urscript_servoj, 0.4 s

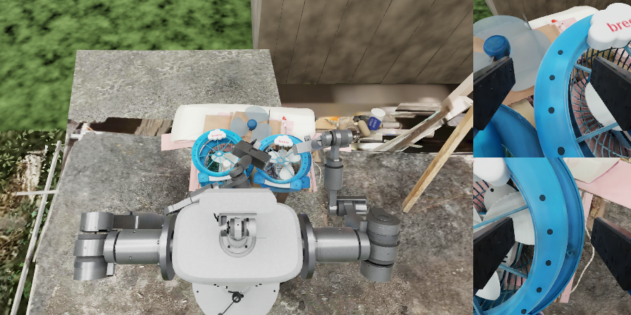R joints 132 -81 -93 -96 12 116 -9, 530 -344 178, 36 1 -93, 22 -97 7, 64. L joints -103 -113 156 -78 34 60 -42, 561 -129 176, 72 -41 -56, -52 -86 -3, 63. Camera -147 10 1410, 46 -1 -89, -1 -100 1
servoj([2.3053, -1.4052, -1.6253, -1.6688, 0.2057, 2.0195, -0.1568]) # right
rq_move(81) # right
servoj([-1.7941, -1.9739, 2.7246, -1.3534, 0.5967, 1.0541, -0.7413]) # left
rq_move(85) # left

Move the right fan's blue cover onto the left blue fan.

servoj([2.2763, -1.4054, -1.6318, -1.6474, 0.2028, 1.9681, -0.1553]) # right
rq_move(85) # right
servoj([-1.7896, -1.9697, 2.7158, -1.3002, 0.6160, 0.9975, -0.7654]) # left
rq_move(88) # left
